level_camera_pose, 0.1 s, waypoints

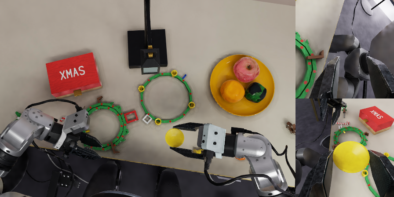R 65 642 64, -93 32 16, 17 -1 99, 43. L -127 715 39, 81 49 -34, 6 -63 -78, 34. Camera 828, 0 97 24, 100 0 0
R516660266407532516517499599043 L468679260581549466506437422034

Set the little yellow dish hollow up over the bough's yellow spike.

R517660266407532516518500598000 L463682263572566476516451414034
